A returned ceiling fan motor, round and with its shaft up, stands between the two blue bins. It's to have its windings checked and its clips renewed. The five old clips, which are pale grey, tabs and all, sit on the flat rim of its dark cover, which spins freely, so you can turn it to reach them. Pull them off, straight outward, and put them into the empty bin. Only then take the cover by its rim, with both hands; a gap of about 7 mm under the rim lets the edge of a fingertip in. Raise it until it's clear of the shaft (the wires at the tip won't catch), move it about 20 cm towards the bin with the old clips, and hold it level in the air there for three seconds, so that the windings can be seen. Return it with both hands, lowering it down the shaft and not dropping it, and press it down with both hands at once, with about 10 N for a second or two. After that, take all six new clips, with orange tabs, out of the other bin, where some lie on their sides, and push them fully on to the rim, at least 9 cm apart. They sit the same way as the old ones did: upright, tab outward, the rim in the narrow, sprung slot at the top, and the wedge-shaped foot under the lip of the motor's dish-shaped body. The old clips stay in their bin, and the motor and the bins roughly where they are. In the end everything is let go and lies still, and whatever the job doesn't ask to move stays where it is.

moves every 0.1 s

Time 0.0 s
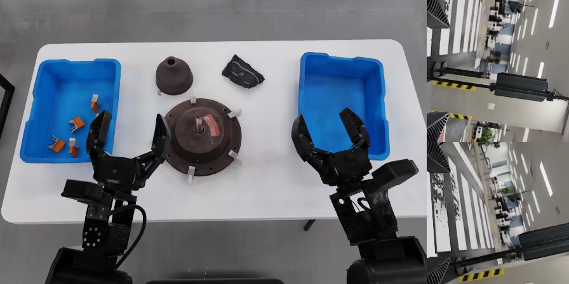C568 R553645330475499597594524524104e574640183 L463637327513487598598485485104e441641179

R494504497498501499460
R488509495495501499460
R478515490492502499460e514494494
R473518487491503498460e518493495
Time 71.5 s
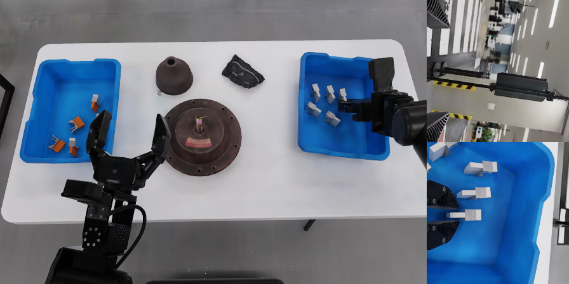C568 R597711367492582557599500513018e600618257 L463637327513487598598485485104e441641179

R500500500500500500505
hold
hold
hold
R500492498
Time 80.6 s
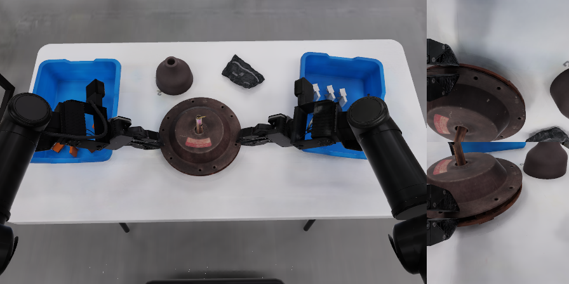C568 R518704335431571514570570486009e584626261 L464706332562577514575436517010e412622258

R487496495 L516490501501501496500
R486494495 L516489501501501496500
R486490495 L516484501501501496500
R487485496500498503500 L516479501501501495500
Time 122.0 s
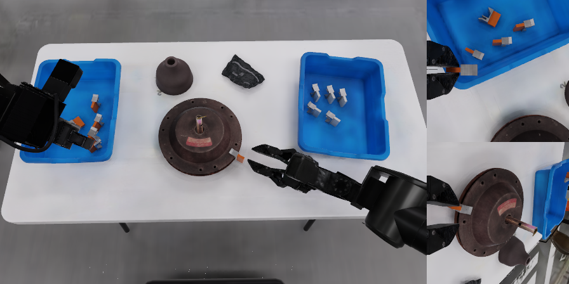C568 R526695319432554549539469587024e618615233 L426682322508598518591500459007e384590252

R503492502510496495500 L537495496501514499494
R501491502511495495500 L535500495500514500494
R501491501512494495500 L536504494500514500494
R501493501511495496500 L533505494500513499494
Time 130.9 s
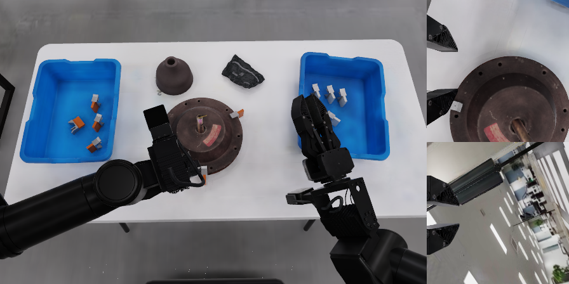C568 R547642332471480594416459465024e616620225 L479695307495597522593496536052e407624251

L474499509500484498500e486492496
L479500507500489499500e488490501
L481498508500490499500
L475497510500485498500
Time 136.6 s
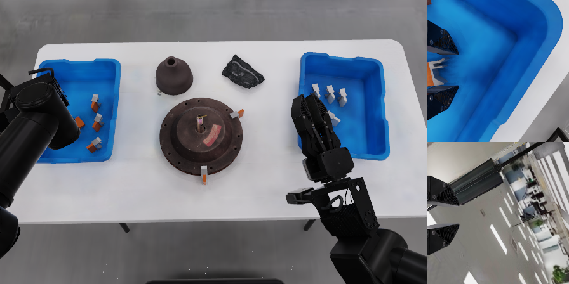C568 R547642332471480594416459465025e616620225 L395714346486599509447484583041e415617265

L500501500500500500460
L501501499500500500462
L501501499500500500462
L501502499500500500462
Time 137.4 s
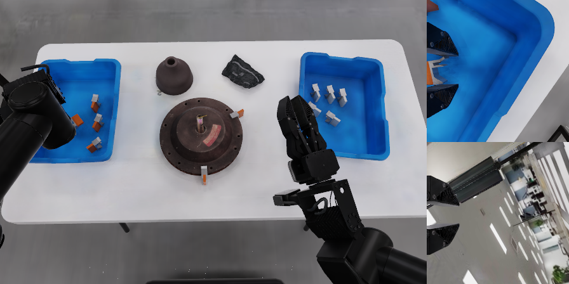C568 R538642331471480594415459466025e612624226 L396708346488599512449483585039e408616261

R467502495 L511476501506507497490
R467504495 L514476501507508496490e477503476
R466505495 L516475501508509496490e478503474
R467505495 L516476500508509495490
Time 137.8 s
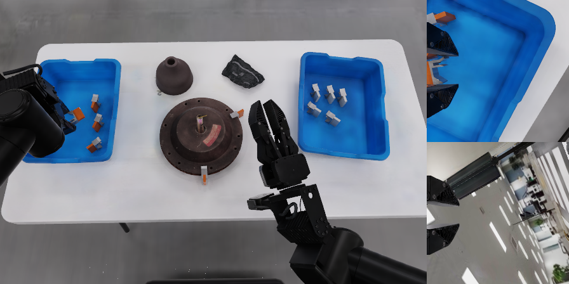C568 R524643329471480594416459465025e604631227 L401698346495597523458477588039e399616252

R467506495 L517476501509510495490
R466508495e474518496 L517477501509510495490
R467508495e474517495 L518479500508509496490
R470510495 L521482500508509496490
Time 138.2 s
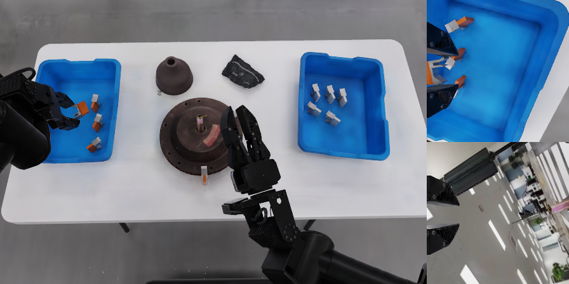C568 R511645327471480593416459465025e595637227 L407690347504594533467470589039e392615244

R469511495 L526485500509510495490
R468512495 L525487500508509496490e497509482
R467511499 L527486499509510496490e499511482
R466510504 L534485499510511493490
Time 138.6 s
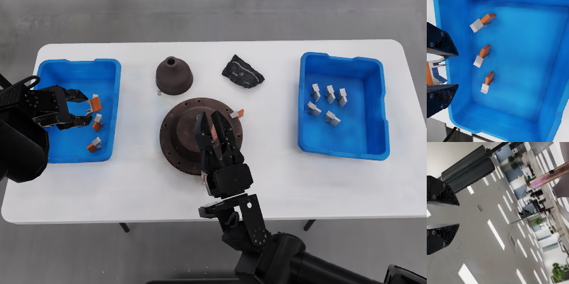C568 R496649326471480594416459465025e583642228 L420683347517588545479459589039e390617237

R476507504 L524489499507508495490
R487503509 L522488500507508496490
R493500516 L529485500510511495490
R495498514 L523488499507509497490e504510488
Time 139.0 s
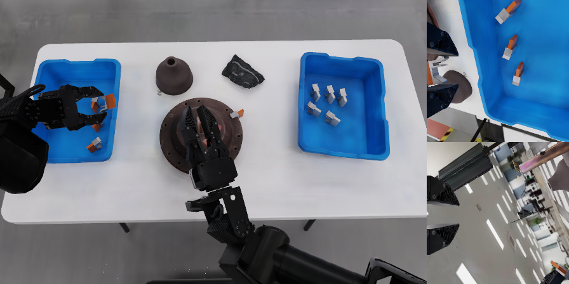C568 R490649330471480594416459465025e577644230 L430678347529580552488449585039e388617232

R499499506 L523489498507508497490e507513489
R500502501 L531485500510510494490
L523489499507508495490
L523489500507508496490
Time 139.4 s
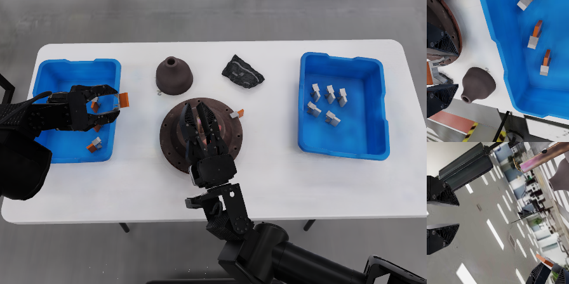C568 R490649331471480594416459465025e576644231 L441673347541572556495440580039e390621229

L529485501510511495490
L523490499507508496490e508510496
L521491499506507496490e510512497
L529486500509510494490
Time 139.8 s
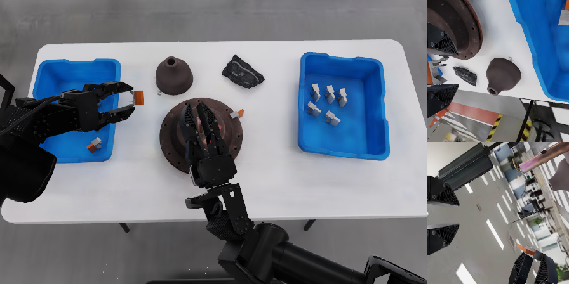C568 R490649331471480594416459465025e576644231 L452668347553562558501431572039e392623228

L521489501508508496490
L522489501507508496490
L529485501509510495490
L523488501507508496490
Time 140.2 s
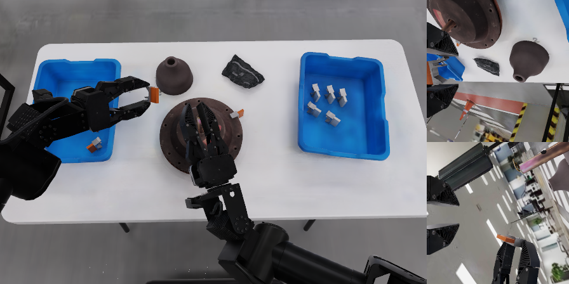C568 R490649331471480594416459465025e576644231 L462663347565551557505423563039e394625230

L522490501507508496490e511508507
L528486501510510495490e513509511
L523488502508508496490
L517490502506506497490
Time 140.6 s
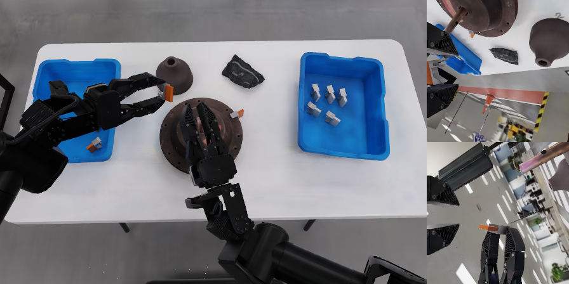C568 R490649331471480594416459465025e576644231 L472658347574541553508416553039e398627234

Re501498505 L518490502506507497490
Re501498506 L518491501505506497490
L514492502505504498490
L511494501504504498490
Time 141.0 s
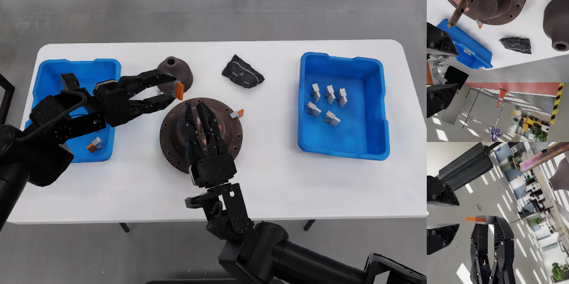C568 R490649331471480594416459465025e576643232 L478655347580534550509412546039e400628237

L509495501503504498490
L507496501502503499490
L507496501502502499490
L507496501502502499490
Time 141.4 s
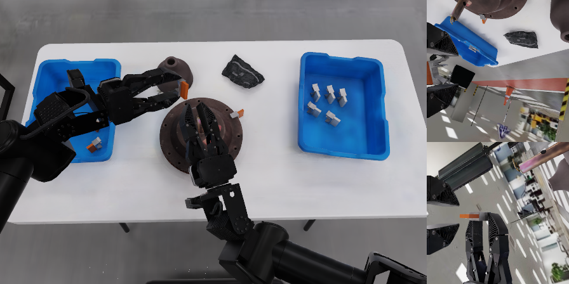C568 R490649331471480594416459465025e576643232 L481654347582531548509410544039e402628239

L508496500502502499490
L506496501502502499490
L504498501
hold
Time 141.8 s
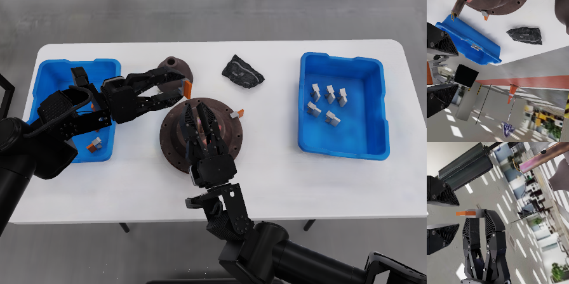C568 R490649331471480594416459465025e577643233 L483653347584529546509409542039e403628241

hold
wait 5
R499499505496499498500
R499498510492497496500
R498492513494496497500
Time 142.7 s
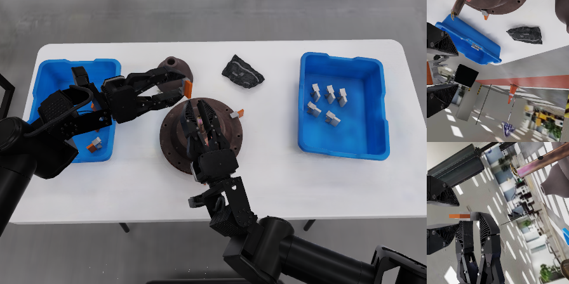C568 R490650334468489594415459467025e580642235 L483653347584529546509409541039e403628241

R497491512496497499500
R497494508
R497495507
R497498507
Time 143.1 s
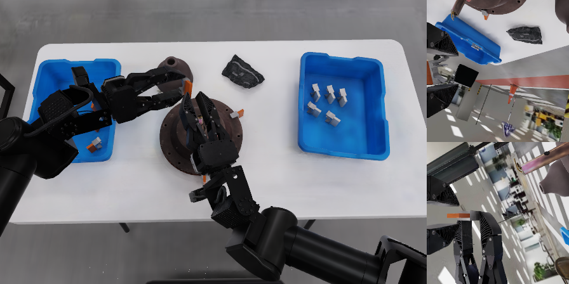C568 R489649337467492594415459466025e582640237 L483653347584529546509409541039e403628241

R497497508
R497498505
R497498505
R497498507
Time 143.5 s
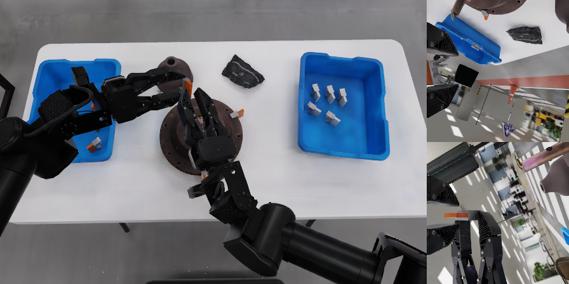C568 R488648339467492594415459466025e580640239 L483653347584529546509409541039e403628241

R497498507
R498498504500500499475
R499499501500500499475
R500498501500500500484
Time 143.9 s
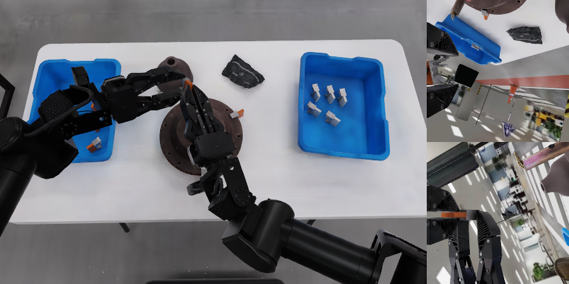C568 R488648341466492594415460466007e580640240 L483653347584529546509409541039e403628241

R500498501500500501494
R500498501500500501494
R500498500500500500494
hold
hold
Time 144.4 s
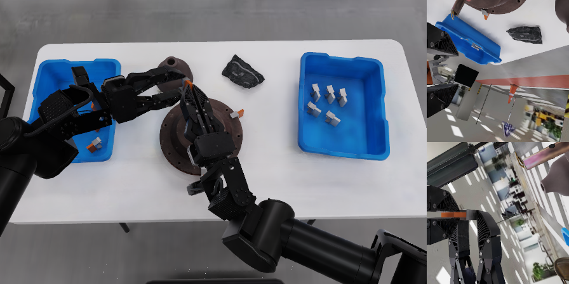C568 R488648341466492594415460466007e580640240 L483653347584529546509409541039e403628241

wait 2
L500500500500500500514
L499500500500500500510
L499500500500500500509
R500502500 L499500500
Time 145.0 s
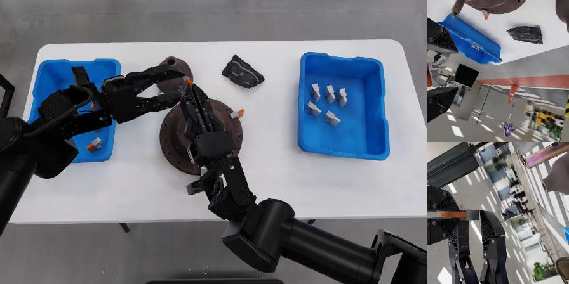C568 R488647341467492594415459466006e580640240 L483653347584529546509409541048e403628241

R500502500 L499501500
R500502500
hold
L494498497
L489496494
L480493489
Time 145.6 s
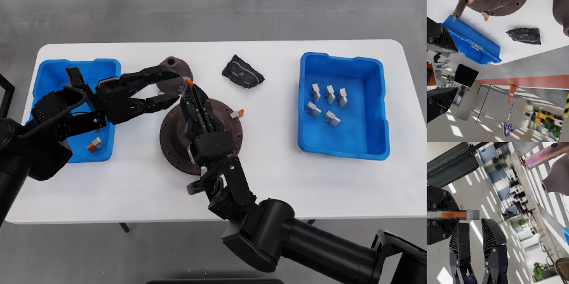C568 R488648341467492594415459466007e580640240 L481652346584529547508409541048e401627240

L474491484
R502504499497498503494 L468499486502503506476
R505507497495497506494 L468506489504505511476
R511510495492495510494 L467513496505506514482
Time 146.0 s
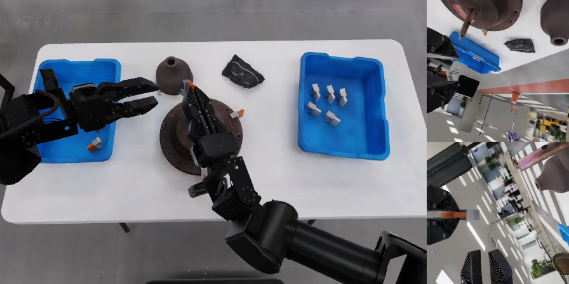C568 R489650340463495593419452466007e583639238 L467653340583536543520409537028e393621237

R514514494489494513494 L469517499506508516494
R517514494489494513494 L469518501506508517500
R515513493489493513494 L469517501506508516500
R515513494488494513494 L470517500506508516500
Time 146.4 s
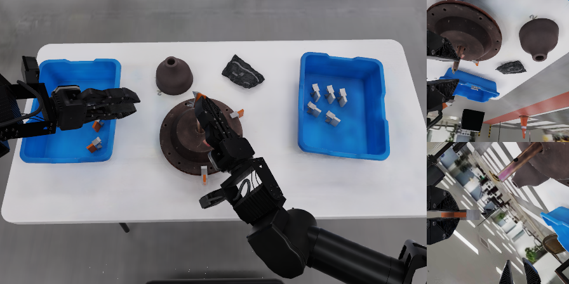C568 R495657338454504589434432469007e591637235 L455661339577553537546415525025e391615242

R514512494488495513494 L470518500505508516500
R512512494487496513494 L470517500505508516500
R512512495487496512494 L470517501506508516500
R512510495487496512494 L471516500506508516500
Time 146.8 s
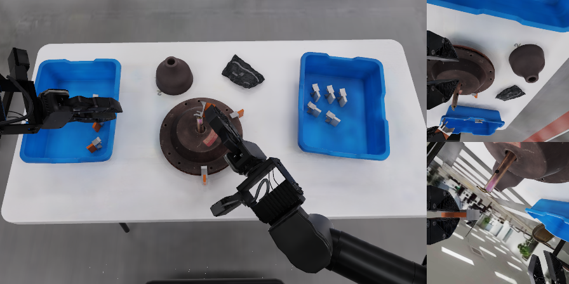C568 R499663335448511584448417478007e597635232 L443669338567566533566426514025e390611245

R513511496487497513494 L471516499506508516500
R512510496487497513494 L472516499506509516500
R512511495487497512494 L473517498506509517500
R512510496487498512494 L474516499506509516500
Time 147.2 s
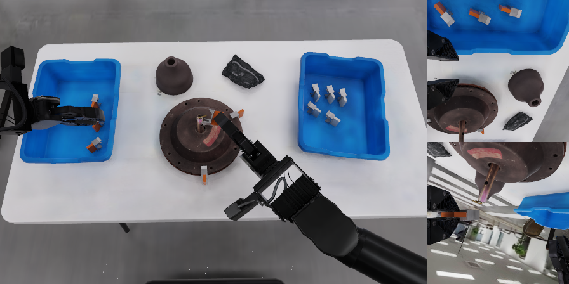C568 R504669333440518578468405497007e604631230 L428678338551580532585447498025e387607245

R511512496486498511494 L474517499506509516500
R512511496485499511494 L473517499506509516500
R513512497485500510494 L474518498506509516500
R512512497485499510494 L478520499506509517500
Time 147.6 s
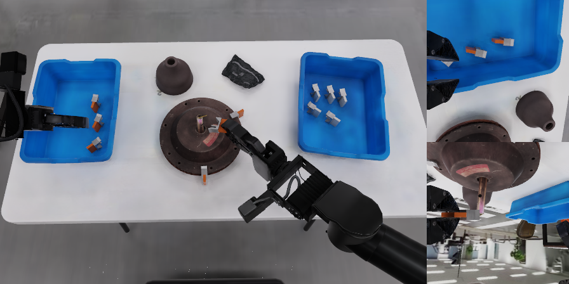C568 R508674331436524573482403516007e607628229 L417685338537587534593467485025e385604244

R512512497485499510494 L482522499505509516500
R513512498485500510494 L494527504505509516500
R512512498485500510494 L502531509505509516500
R513513498485501509494 L511526508504508512500
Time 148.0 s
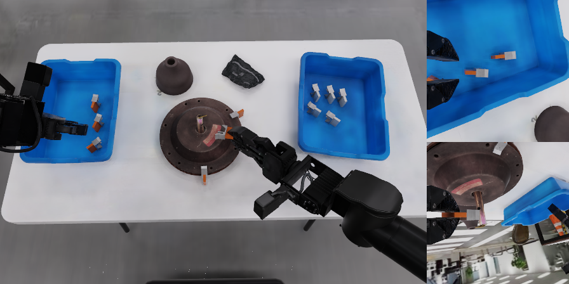C568 R512680328430531564498409542007e610626229 L412697340517591537595495470025e387607244

R513513499484502509494 L508518507503506509500
R512513498484502508494 L505508505502503504500
R512514497484502507494 L504502502
R511514497483503508494
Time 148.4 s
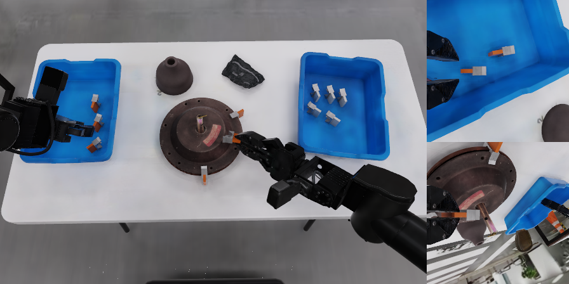C568 R517685327427537558511423563007e611625229 L413701341513591539594501467025e389609246

R511514497483503508494
R511514496483502507494
R510514497483502507494
R511514498484503507494
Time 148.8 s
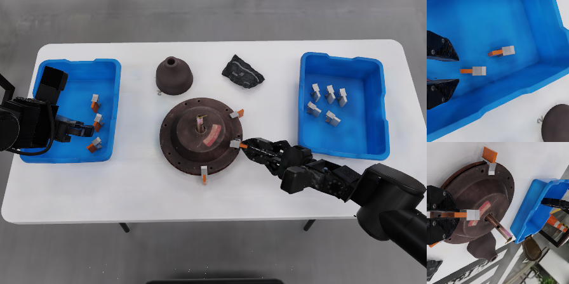C568 R521691325425543550521443580007e610625230 L413701341513591539594501467025e389609246

R511515497483504507494
R512517496483505506494
R513519496483505505494
R513520495482505504494
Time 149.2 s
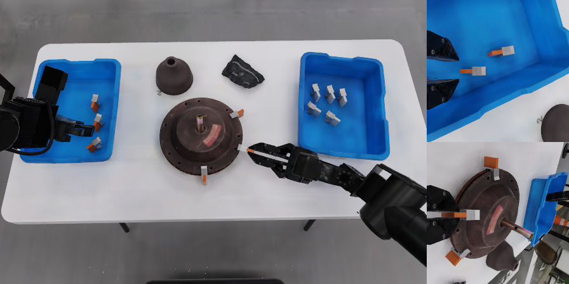C568 R526698323424549543530468590007e609626230 L413701341513591539594501467025e389609246

R511517496484505504494
R506510498490503503494
R503510499492503502494
R501510500491503503494
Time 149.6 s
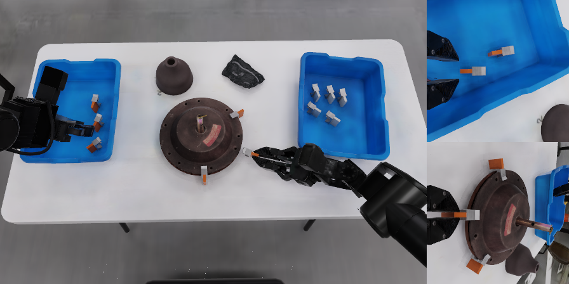C568 R529703322424552539535483592007e608627230 L413701341513591539594501467025e389609246

R500509501491503503494
R501507502493502502494
R500504501496501501494
R499504502496502501494
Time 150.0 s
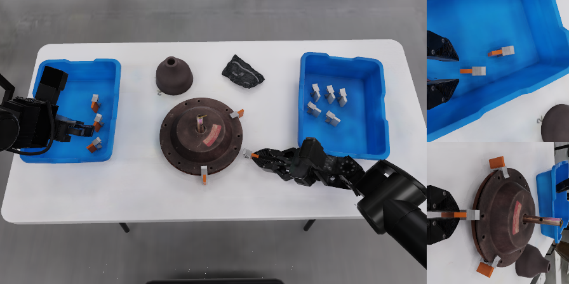C568 R529707322424554536539494592007e606628231 L413701341513591539594501467025e389609246

R498505502495502502494
R497506502495501502494
R499504502496501501494
hold
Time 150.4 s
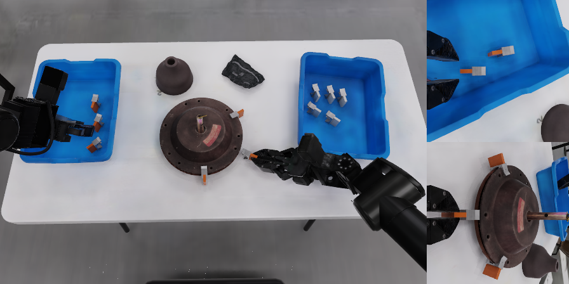C568 R528709322423555534540500592007e604629233 L413701341513591539594501467025e389609246

hold
hold
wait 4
R498500501 L501503501
R497500502 L501505503
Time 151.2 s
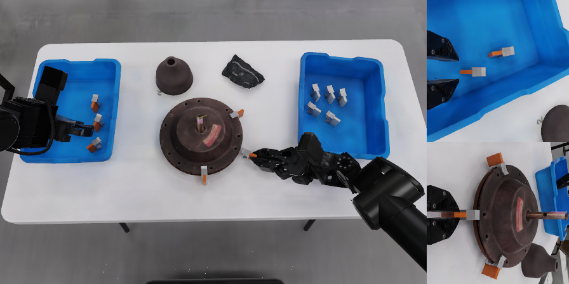C568 R528708322423554534540501591007e604630233 L413701342513591539594501467025e389609246

R498500502 L503507503
R499501502 L503507503500499500500
R498502501 L503507503
R498502501 L502507503
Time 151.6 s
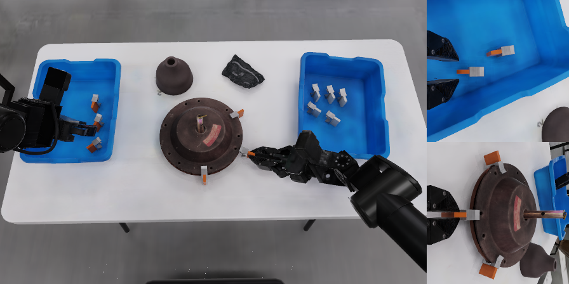C568 R526708323423554534541501591007e603630234 L414704343513591539595501468025e391611247

R498502501 L502507503
R497502501 L502507503
R497502500 L503507503
R497502500 L502507503
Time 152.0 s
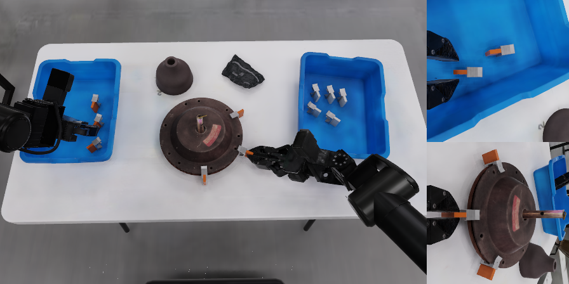C568 R525708324423554534540501591007e602630234 L414707344513591539595501468025e392612249

R497501501 L503507503
R496501501 L502507503
R496501502 L503507503
R496500501 L502505502
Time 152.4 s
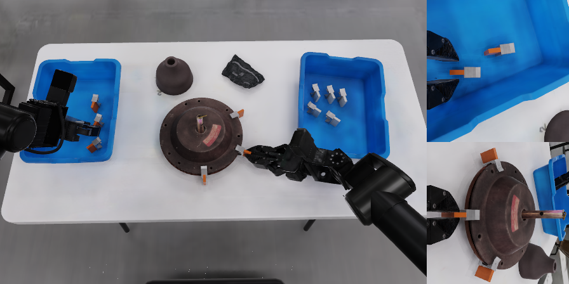C568 R524708324423555533541501591007e602631235 L414709345513591539595501468025e394613250

R496500502 L502505502
R494500502 L502505503
R494500502 L502505502
R494499502 L502503501
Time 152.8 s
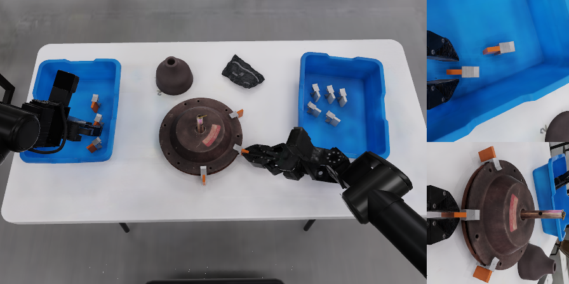C568 R522708325423555533541501591007e601631235 L415711346513591539595501468025e395614251

R493499503
R495499502
R500500500500500500494 L500500500
R500500500 L500500500
